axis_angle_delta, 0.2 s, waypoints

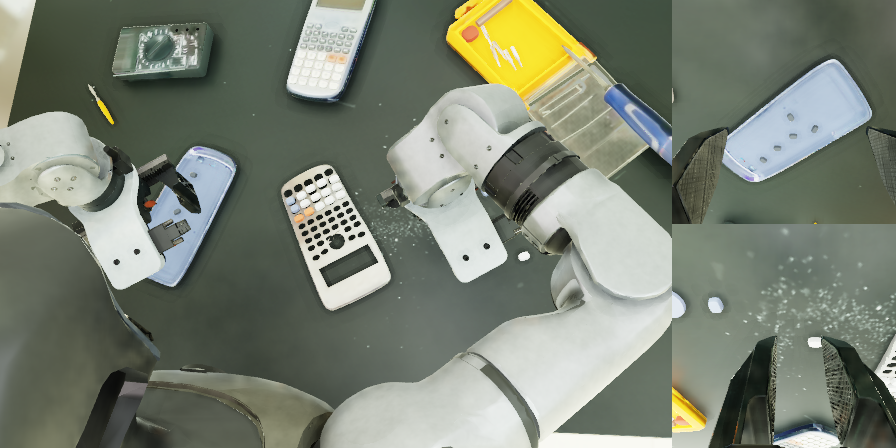R 268 -119 36, 19 12 -97, -53 85 1, 23. L 214 152 90, -1 0 -100, -50 87 1, 79. Camera 10 -214 702, 32 27 -91, 9 -96 -25

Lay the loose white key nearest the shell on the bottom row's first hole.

right position: 1.2 2.6 -1.3; rotation: -0.02 0.16 -0.99 2.0; gripper: 2.2
left position: 0.0 0.0 0.0; gripper: 8.0
